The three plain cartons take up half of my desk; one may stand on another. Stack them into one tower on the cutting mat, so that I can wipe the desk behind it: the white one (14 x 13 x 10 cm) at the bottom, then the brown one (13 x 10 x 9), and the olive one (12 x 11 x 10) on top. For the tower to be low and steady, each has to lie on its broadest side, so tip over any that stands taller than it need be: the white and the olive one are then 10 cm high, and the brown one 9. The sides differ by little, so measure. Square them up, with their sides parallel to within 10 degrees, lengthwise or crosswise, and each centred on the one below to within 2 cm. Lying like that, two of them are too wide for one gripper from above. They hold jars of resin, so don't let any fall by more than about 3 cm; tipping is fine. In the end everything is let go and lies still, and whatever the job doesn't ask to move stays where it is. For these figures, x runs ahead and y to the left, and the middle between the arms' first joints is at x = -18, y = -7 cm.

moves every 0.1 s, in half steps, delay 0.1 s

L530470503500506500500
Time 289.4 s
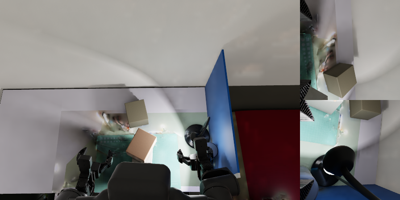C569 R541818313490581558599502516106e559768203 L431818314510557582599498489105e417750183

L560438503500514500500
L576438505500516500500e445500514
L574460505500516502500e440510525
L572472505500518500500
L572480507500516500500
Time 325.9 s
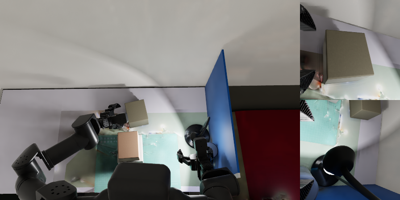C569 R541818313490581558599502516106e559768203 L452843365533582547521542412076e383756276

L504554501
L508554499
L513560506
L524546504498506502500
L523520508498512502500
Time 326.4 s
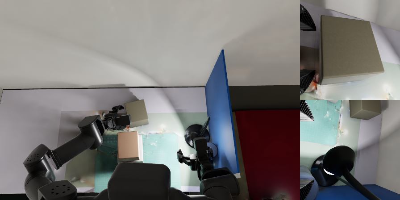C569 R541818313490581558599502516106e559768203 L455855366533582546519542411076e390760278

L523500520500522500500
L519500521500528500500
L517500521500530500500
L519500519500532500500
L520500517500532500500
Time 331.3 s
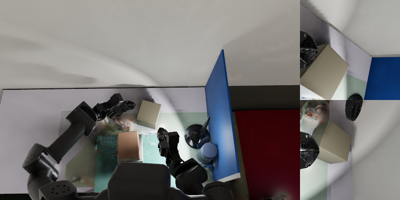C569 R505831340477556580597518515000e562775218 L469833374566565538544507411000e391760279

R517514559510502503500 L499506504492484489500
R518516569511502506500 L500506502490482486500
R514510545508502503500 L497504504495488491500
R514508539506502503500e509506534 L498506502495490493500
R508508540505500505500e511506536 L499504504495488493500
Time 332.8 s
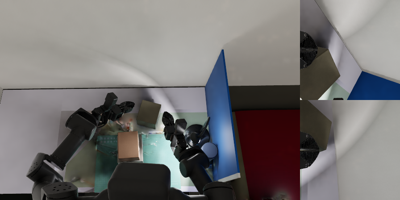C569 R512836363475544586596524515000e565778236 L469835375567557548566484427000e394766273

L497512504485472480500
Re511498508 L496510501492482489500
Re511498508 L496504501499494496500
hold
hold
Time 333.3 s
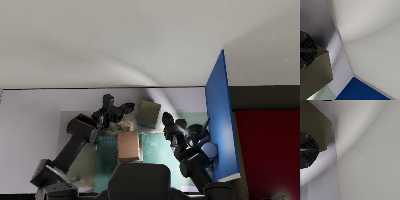C569 R512836363475544586596524516000e566778237 L469837375566553553573470439000e397769269

hold
hold
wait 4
R497530504 L504528499
R491560505 L509558497
R490550500 L507550493
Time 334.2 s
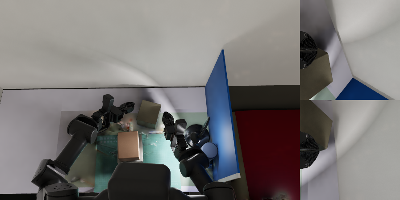C569 R512839364475544586596523515000e565778238 L469840376566552554574471439000e398770269

R486546502 L509546495
R485554508 L512552500500500502500
R473548504e479506533 L524546489
R471524506e491502531 L526522490
R468504509 L525502496
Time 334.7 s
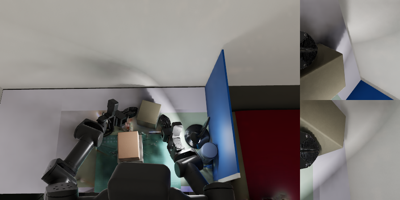C569 R507851365475544586596524515000e559780243 L474851374565553553574471439000e405772271

R472502508 L524502491
R477462503 L511466492
R478426499 L508432489
R458390496e540490488 L490400488
R445384490e531492493 L476390482
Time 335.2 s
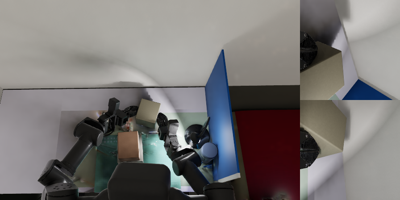C569 R505844365477546586597522513000e561780244 L473843373564555554575471440000e401771269

R431380486502494502500 L465390479
R434380484501496504500 L465388479e446476470
R436378484503496505500 L465388477e452476470
R434380482503496505500 L465388477
R435384472503494505500 L465394464500500498500
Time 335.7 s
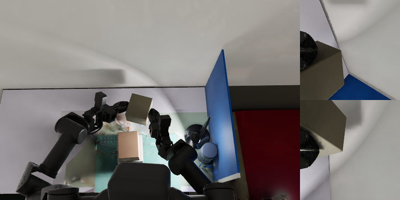C569 R492815361477546586597522514000e565779243 L461814369564555554575471440000e384764260

R435388464503490505500 L464398454502498498500
R448418454501488504500 L475426438500494498500
R459440449501486504500 L486450433500492498500
R466458444499484504500 L493466424498494498500
R473472462499488504500 L502478446
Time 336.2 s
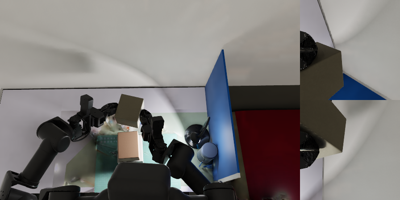C569 R483799352471545584595522521000e566779243 L452798359560554559579472446000e374756250

R480482459501488504500 L507488442498496498500e494494446
R482488445500486502500 L507494426498490498500e497494427
R482490435500482502500 L507496412498488498500
R483490455499486504500 L510496437499494496500
R485496455499488504500 L514502437497494495500
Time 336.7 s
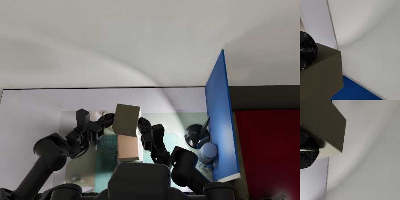C569 R481796341462545581592522531000e573776238 L449795344553554565584473454000e372753232

R484498445499484504500 L513504427498490498500
R486504435499482504500 L515508415498490498500
R487500452499486504500 L516504436499494496500
R486500457499488504500 L517504444497496495500
R485496463499490504500 L515502452499496496500
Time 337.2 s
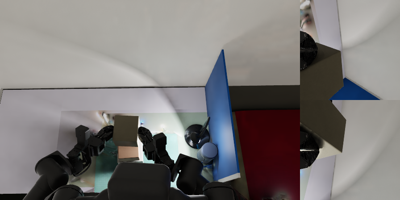C569 R481798330454545577589522540000e580772234 L449797331546554570589473462000e374749217

R487498464499490504500 L515502452498496498500
R486494470499490504500 L514500460498496498500
R486494474499492504500 L515498466
R487492478499494504500e502496486 L516498472499500496500
R487492480499494504500 L516498476
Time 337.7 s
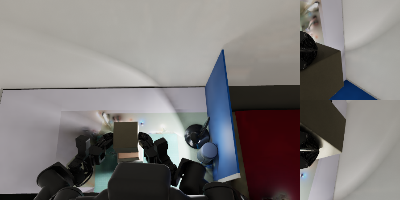C569 R480799325450545574587522544000e584769232 L448798323543554573591474467000e376746208

R488492484499494504500 L517496478499500496500
R488492486499494504500 L517496480
R488492486499496504500 L517496480
R488492486 L517496482499502496500
R488492486499496504500 L517496482
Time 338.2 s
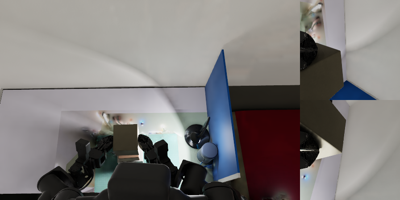C569 R480799323449546573586522546000e585768231 L448799321541554573591473468000e377744205

R488490488501496504500 L516494486
R487490490501496504500 L516494490
R487490492499496506500 L515494492
R487490492 L515494492
R489490494 L517494493
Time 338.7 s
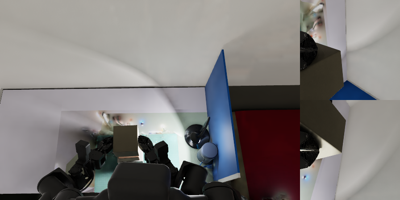C569 R480799322448546573585522547000e586767230 L448799319541554573591473469000e378744204

R489490494 L517492493
R489490494 L517492493
R489490494 L517494493
R489490494 L517494493
R489490494 L517494493
R489490494 L517494493
R489490494 L517494493
R489490494 L517494493
R489498494505496505500 L518500491506500499500
R491506495511494508500 L518508489512498500500
R491518491505494505500 L521520483
R490520488 L519522485497502495500
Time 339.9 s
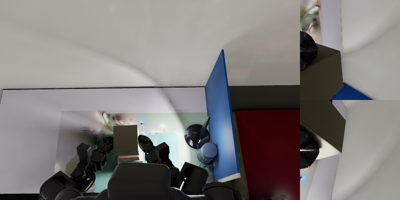C569 R480801322446541574584521549000e588766229 L449801319538550577592477469000e379744202

R497504493 L507510491497504495500
R507496493 L497500493
R521486495 L485496494
R533482499 L476494496
R545464495 L463478488
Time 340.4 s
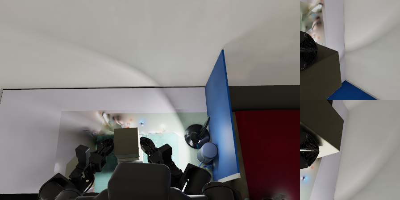C569 R484801321445541573583523550000e592763229 L447801318541550576591474468000e379740200

R554448488 L454458481
R535462493 L464458482
R512486498e507488491 L477474489
L487482492
L491484495e490472497
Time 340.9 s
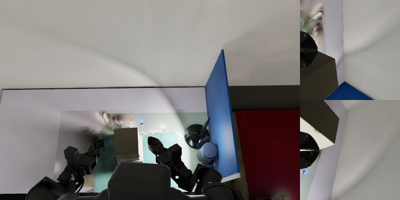C569 R491795319445541573583523550000e599756228 L439794315541551576591474468000e377731195

L493486495e490476500
L495492493
L497492495
L497490495
L497490495
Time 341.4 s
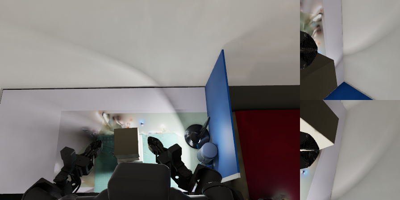C569 R491794319445541573583523550000e598756227 L436791314541551576591474468000e376727194

L497492495
L500494498
L502496500e493492505
L504498501e493492505
L502500498
